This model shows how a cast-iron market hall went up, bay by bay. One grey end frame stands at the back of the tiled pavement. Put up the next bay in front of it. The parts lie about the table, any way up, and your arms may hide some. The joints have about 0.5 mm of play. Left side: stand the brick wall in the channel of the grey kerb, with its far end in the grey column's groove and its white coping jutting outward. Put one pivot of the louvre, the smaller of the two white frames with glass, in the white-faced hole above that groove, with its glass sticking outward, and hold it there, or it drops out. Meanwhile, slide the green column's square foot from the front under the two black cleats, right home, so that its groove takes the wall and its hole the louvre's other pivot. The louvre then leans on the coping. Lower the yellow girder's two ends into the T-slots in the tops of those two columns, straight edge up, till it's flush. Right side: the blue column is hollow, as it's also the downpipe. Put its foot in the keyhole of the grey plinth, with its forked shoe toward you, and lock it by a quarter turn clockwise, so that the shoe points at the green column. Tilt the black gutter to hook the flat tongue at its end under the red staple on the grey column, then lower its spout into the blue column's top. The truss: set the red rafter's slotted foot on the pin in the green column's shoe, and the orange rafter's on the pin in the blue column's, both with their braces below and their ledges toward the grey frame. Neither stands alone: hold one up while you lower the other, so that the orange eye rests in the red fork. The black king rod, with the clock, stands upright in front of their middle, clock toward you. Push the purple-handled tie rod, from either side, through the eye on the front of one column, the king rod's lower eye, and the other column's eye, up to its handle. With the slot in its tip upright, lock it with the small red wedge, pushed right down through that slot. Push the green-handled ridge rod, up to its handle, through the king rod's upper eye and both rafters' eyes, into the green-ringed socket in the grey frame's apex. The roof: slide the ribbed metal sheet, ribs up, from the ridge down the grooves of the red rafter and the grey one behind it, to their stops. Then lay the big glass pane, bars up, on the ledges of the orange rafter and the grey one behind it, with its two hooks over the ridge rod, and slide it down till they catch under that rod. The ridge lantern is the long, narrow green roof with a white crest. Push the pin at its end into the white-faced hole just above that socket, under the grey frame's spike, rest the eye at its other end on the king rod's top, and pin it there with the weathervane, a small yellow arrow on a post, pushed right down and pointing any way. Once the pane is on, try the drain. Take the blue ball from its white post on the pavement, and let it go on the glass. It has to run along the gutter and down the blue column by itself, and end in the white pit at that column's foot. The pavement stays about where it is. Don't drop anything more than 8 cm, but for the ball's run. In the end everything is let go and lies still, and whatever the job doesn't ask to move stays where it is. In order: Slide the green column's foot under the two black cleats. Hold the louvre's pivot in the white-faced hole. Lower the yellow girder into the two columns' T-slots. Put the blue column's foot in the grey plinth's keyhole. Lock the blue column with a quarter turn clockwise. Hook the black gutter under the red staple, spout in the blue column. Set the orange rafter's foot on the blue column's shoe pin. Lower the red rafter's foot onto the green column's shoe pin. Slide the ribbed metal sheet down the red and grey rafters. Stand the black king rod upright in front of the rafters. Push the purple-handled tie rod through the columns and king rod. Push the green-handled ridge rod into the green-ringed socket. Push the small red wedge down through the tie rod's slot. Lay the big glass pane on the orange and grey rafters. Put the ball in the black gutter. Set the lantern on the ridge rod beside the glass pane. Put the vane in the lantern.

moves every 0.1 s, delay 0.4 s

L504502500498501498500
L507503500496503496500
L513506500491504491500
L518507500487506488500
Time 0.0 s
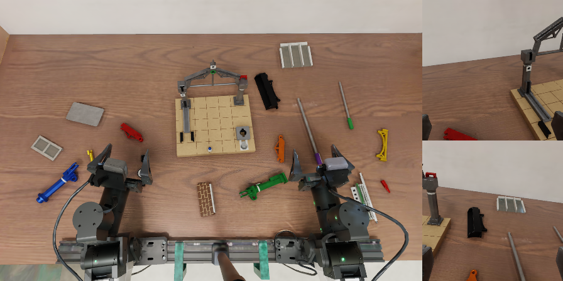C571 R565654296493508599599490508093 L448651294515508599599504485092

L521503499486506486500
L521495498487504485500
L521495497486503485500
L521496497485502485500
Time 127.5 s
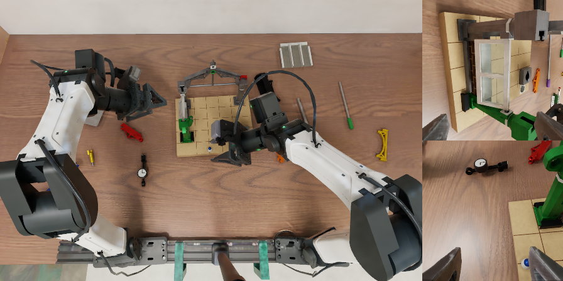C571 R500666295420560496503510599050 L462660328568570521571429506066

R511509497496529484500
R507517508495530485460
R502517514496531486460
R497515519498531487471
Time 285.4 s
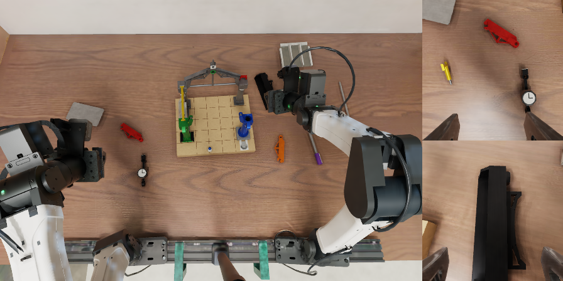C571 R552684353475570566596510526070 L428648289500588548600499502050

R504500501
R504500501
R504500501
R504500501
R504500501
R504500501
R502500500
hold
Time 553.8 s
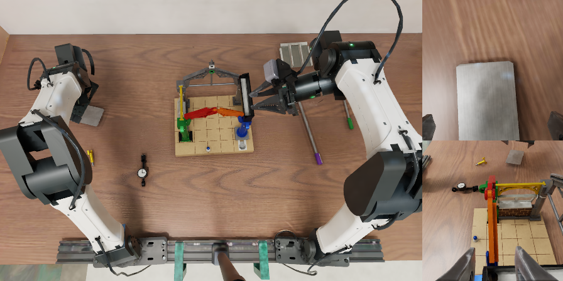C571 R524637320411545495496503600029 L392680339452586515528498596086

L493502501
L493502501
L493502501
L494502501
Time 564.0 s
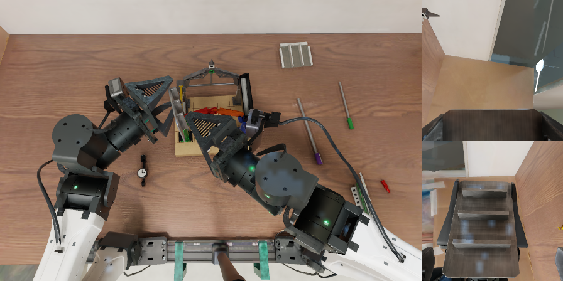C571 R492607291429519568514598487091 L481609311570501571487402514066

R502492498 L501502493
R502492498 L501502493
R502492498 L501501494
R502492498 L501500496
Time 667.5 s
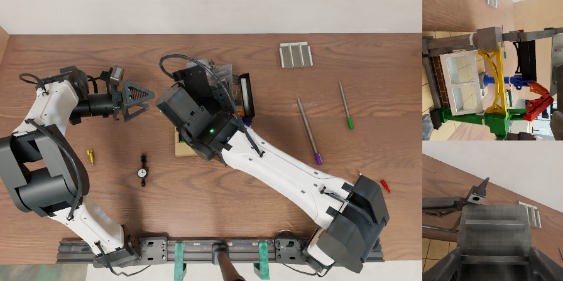C571 R504637333524541588587451499050 L457656331591532525535407493090

R493518502497499499490 L502502499498500495500
R493518502497499498490 L502502500499500495500
R493518502496499498490 L502502500499500495500
R493518502496499498490 L502502500499500495500
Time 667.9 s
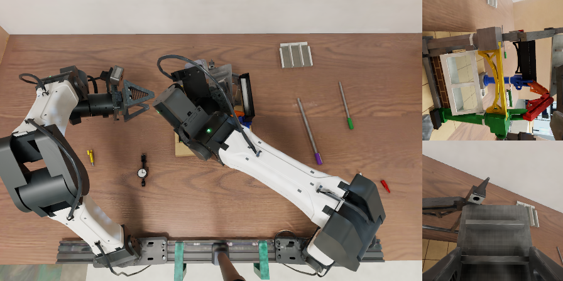C571 R503637333525541588587451498050 L457656331591532525535407493090

R493518502497499499490 L502502499498500495500
R493518502497499499490 L502502499498500495500
R493518502497499499490 L502502500499500495500
R493518502497499499490 L502502500499500495500
R493518502497499499490 L502502500499500495500
R493518502497499499490 L502502499498500495500
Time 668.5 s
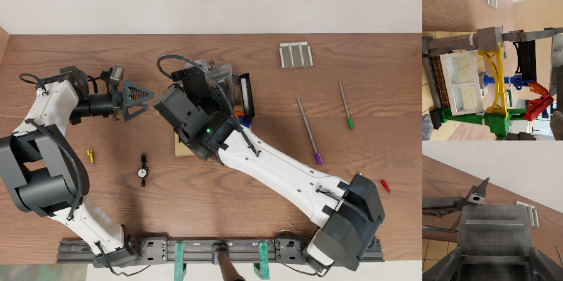C571 R503637333525541588587451498050 L457656331591532525535407493090

R493518502497499499490 L502502499498500495500
R493518502497499499490 L502502500499500495500
R502512503496499498490 L502502500499500495500
R512506503496499498490 L502502500499500495500
R511508503496500499490 L502502499498500495500
R510509502496500499490 L502502499498500495500
R508509501498501497490 L502502500499500495500
R506508500498501497490 L502502500499500495500
R506507501499501496490 L502502500499500495500
R506507503499501496490 L502502499498500495500
R507508504498501495490 L502502499498500495500
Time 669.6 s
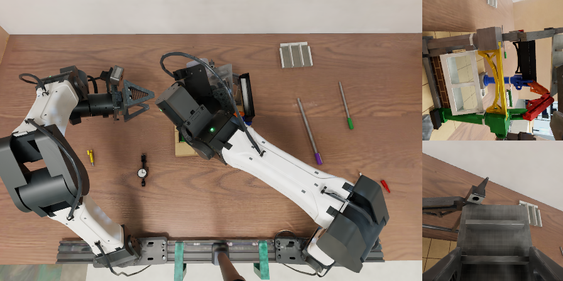C571 R504637333523543587588453500050 L457656331591532525535407493090

R507509504498500495490 L502502500499500495500
R507510503497501495490 L502502500499500495500
R506512501497501495490 L502502500499500495500
R505510501498502497490 L502502499499500495500
R503510500499502498490 L502502499498500495500
R503509501499502499490 L502502499498500495500
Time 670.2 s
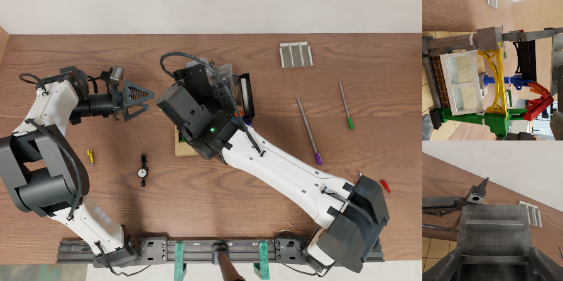C571 R504637333523543587588452501050 L457656331591532525535407493090

R503508503500502500490 L502502500499500495500
R503510503499502498490 L502502500499500495500
R504511504498502497490 L502502500499500495500
R504512503497501496490 L502502499498500495500
R503513501497500494490 L502502499498500495500
R501512501497500495490 L502502500499500495500
R500511500498500495490 L502502500499500495500
R500511501499501497490 L502502500499500495500
R500510503499502499490 L502502499498500495500
R501511503 L502502499498500495500
R502512504499503499490 L502502500499500495500
R501512503499502498490 L502502500499500495500
R500512502498501496490 L502502500499500495500
R501512502498501496490 L502502499499500495500
R501512502498501496490 L502502499498500495500
R501512502498501496490 L502502499498500495500
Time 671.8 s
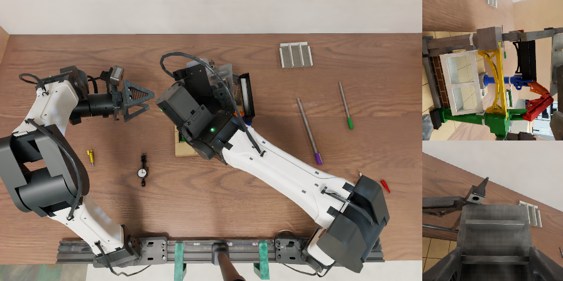C571 R504637333523543587588452500050 L457656331591532525535407493090

R501512502498501497490 L502502500499500495500
R501512502498501497490 L502502500499500495500
R501512502498501497490 L502502500499500495500
R501512502498501496490 L502502499498500495500
R501512502498501496490 L502502499498500495500
R500512502498501497490 L502502500499500495500
R501512502498501497490 L502502500499500495500
R501512502498501497490 L502502500499500495500
R500512502498501496490 L502502499498500495500
R501512502498501496490 L502502499498500495500
R506511502498501496490 L502502500499500495500
R511510502497502496490 L502502500499500495500
R511512501497502497490 L502502500499500495500
R511513501496503498490 L502502500498500495500
R509512500497503498490 L502502499498500495500
R507510499498502497490 L502502500499500495500
R507509501498501495490 L502502500499500495500
R507508502498501495490 L502502499499500495500
R508510503497501494490 L502502499498500495500
R509512504497501493490 L502502499498500495500
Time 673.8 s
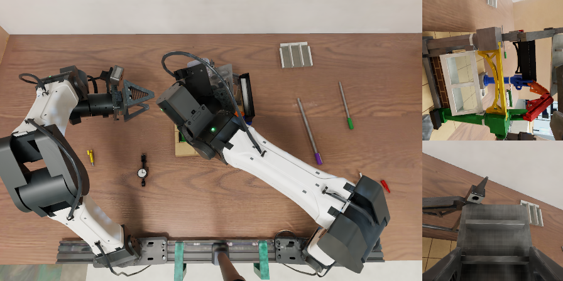C571 R504637333523543587589454500050 L457656331591532525535407493090

R509513502496501493490 L502502500499500495500
R508514501496501493490 L502502500499500495500
R507513500497502495490 L502502500499500495500
R505511499498502497490 L502502499498500495500
R505510501498502498490 L502502499498500495500
R505510502499503499490 L502502500499500495500
R506511503498502497490 L502502500499500495500
R507513504497502495490 L502502500499500495500
R507514502496501493490 L502502499498500495500
R506515501495500491490 L502502499498500495500
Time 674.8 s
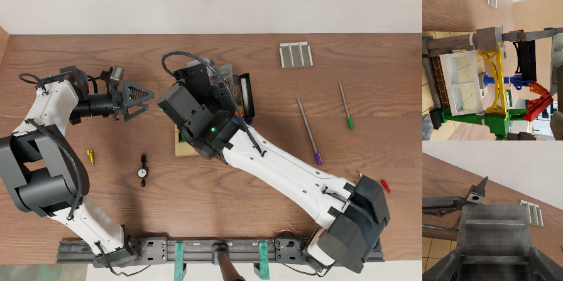C571 R504637333523543587589453500050 L457656331591532525535407493090

R504514500496500492490 L502502500499500495500
R502513499497500493490 L502502500499500495500
R502512501498501495490 L502502500499500495500
R502511502499502497490 L502502499498500495500
R504513503499503498490 L502502499498500495500
R505514504498503498490 L502502500499500495500
R504514503498502496490 L502502500499500495500
R503514501497501495490 L502502500499500495500
R503514501497501495490 L502502499498500495500
R503514501497501495490 L502502499498500495500
R504513502497501495490 L502502500499500495500
R503514502497501495490 L502502500499500495500
R503514502497501495490 L502502500499500495500
R503514502497501495490 L502502499498500495500
R503514502497501495490 L502502499498500495500
R503513501497501495490 L502502500499500495500
R503513501497501495490 L502502500499500495500
R503514502497501495490 L502502500499500495500
R503514502497501495490 L502502499498500495500
R503514501497501495490 L502502499498500495500
R504514501497501495490 L502502500499500495500
R505511502497502496490 L502502500499500495500
R506510503496502497490 L502502500499500495500
R507508504496502499490 L502502500499500495500
R505507504496502500490 L502502499498500495500
R503508504497501501490 L502502499498500495500
R500508503 L502502500499500495500
R500508503 L502502500499500495500
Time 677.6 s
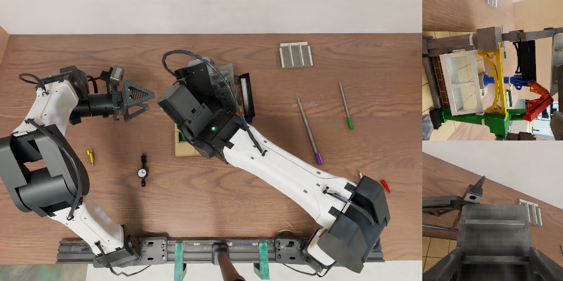C571 R505637333524544586588453500050 L457656331591532525535407493090

R500508503 L502502500499500495500
R500508503 L502502499498500495500
R500508503 L502502499498500495500
R500508503 L502502500499500495500
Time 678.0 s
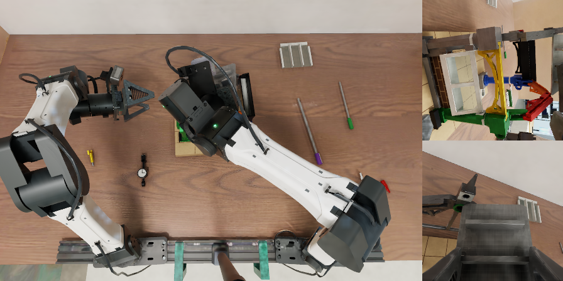C571 R506637333524545586589454499050 L457656331591532525535407493090

R500508503 L502502500499500495500
R500508503 L502502500499500495500
R500508503 L502502500499500495500
R500508503 L502502499498500495500
R500508503 L502502499498500495500
R500508503 L502502500499500495500
R500508503 L502502500499500495500
R500508503 L502502500499500495500
R500506502 L502502499498500495500
R500502501499500500490 L502502499498500495500
R500500500500500500490 L502502500499500495500
L502502500499500495500
L502502500499500495500
L502502500499500495500
L502502499498500495500
L502502499498500495500
L502502500499500495500
L502502500499500495500
L502502500499500495500
L502502499498500495500
L502502499498500495500
L502502500499500495500
L502502500499500495500
L502502500499500495500
L502502499499500495500
R498497499 L502502499498500495500
R497493497500499500490 L502502499498500495500
R494492497499498501490 L502502500499500495500
R487491497500496503490 L502502500499500495500
R474488496502493506490 L502502500499500495500
R470487497502491508490 L502502499498500495500
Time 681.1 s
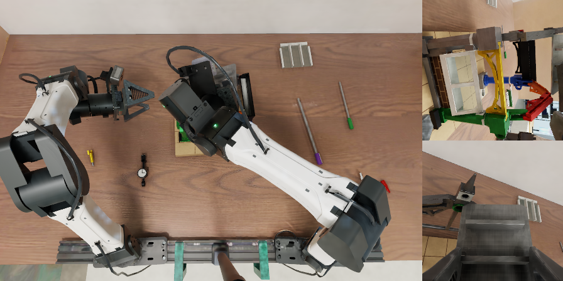C571 R508637333526546585588452499050 L457656331591532525535407493090

R469487497502491508490 L502502499498500495500
R470487496502492508490 L502502500499500495500
R470487496502492509490 L502502500499500495500
R470487496502492509490 L502502500499500495500
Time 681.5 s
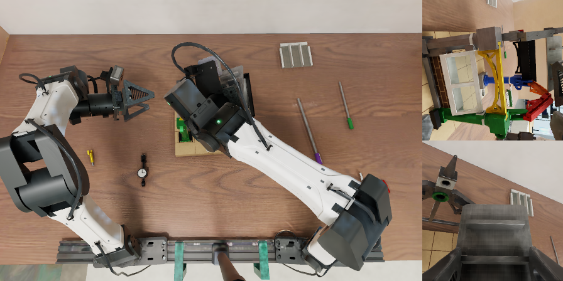C571 R511638333529547583586449499050 L457656331591532525535407493090

R470487496502492509490 L502502500499500495500
R470487496502492509490 L502502499498500495500
R470487496502492509490 L502502499498500495500
R470487496502492509490 L502502500499500495500
R475487498502494509490 L502502500499500495500
R478489498502495507490 L502502500499500495500
R486493497502497504490 L502502499498500495500
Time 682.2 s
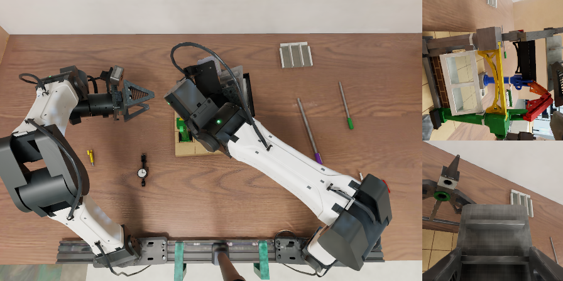C571 R510638333528548583586449500050 L457656331591532525535407493090

R493495498502499502490 L502502499498500495500
R494496499 L502502500499500495500
R495496498 L502502500499500495500
R495496498 L502502500499500495500
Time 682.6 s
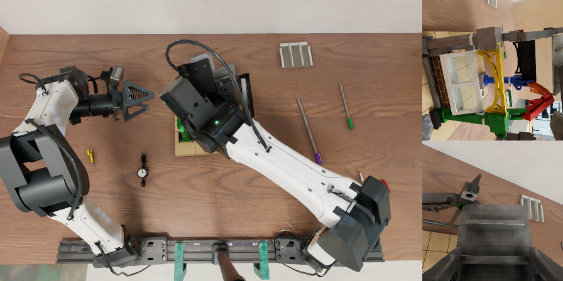C571 R505636333522549584589454504050 L457656331591532525535407493090

R495496498 L502502499498500495500
R495496498 L502502499498500495500
R495496498 L502502500499500495500
R496496498 L502502500499500495500
R497496499 L502502500499500495500
R499496500 L502502500499500495500
R500496500 L502502500498500495500
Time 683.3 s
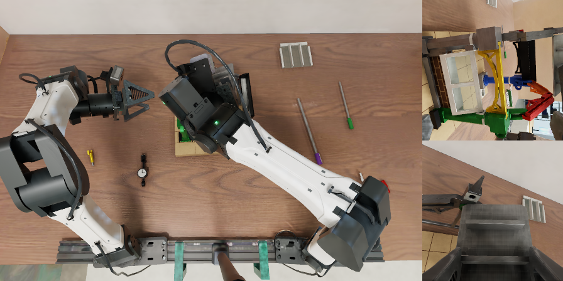C571 R505636333521549585589454504050 L457656331591532525535407493090

R500496500 L502502499498500495500
R500496500 L502502500499500495500
R500496500 L502503500499500495500
R500496500 L502502500499500495500
R501496501 L502502499498500495500
R501496501 L502502499498500495500
R501496501 L502502500499500495500
R501496500 L502503500499500495500
R501497500 L502503499498500495500
R501497500 L502502499498500495500
R502497500 L502502499499500495500
R504497503502502501490 L502502500499500495500
R506497505503503502490 L502502500499500495500
R505500503503503502490 L502502499498500495500
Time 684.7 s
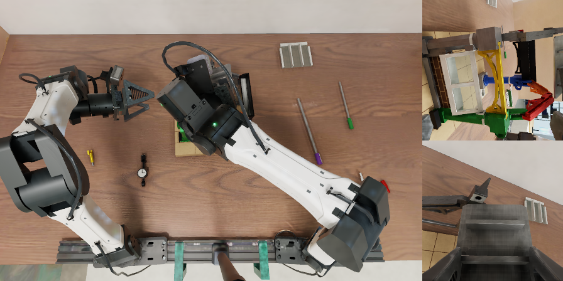C571 R503636332520549585589455505050 L457656331591532525535407493090

R505504501 L502502499498500495500
R506505501 L502502500499500495500
R506504501 L502502500499500495500
R506505501 L502503500499500495500
R506505501 L502502499498500495500
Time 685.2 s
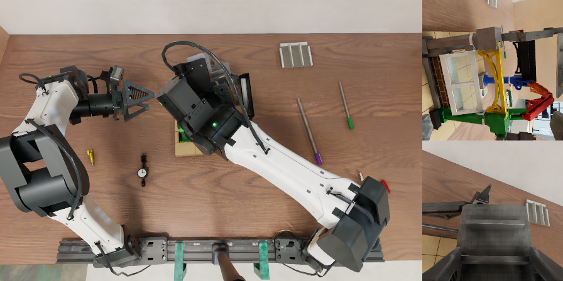C571 R503635333519547586590457504050 L457656331591532525535407493090

R506505501 L502502499498500495500
R506505501 L502502500499500495500
R506505501 L502502500499500495500
R506504501 L502502499498500495500
R506504501 L502502499498500495500
R505504500 L502502500499500495500
R504504500 L502503500499500495500
R504503500 L502503500499500495500
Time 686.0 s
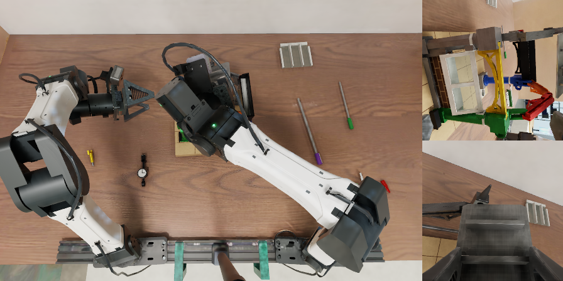C571 R502635333519546587591458503050 L457656331591532525535407493090

R504503500 L502502499498500495500
R504503500 L502502499498500495500
R504503500 L502502500499500495500
R504503500 L502502500499500495500
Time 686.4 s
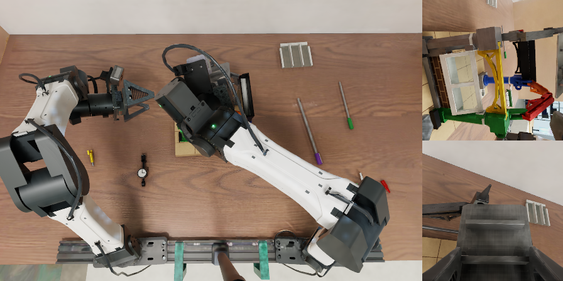C571 R502635333519546587591458502050 L457656331591532525535407493090

R504503500 L502502500499500495500
R504503500 L502502499499500495500
R502502500 L502502499498500495500
R502502500 L502502499498500495500
R502502500 L502503500499500495500
R501502500 L502502500499500495500
L502502499498500495500
L502502499498500495500
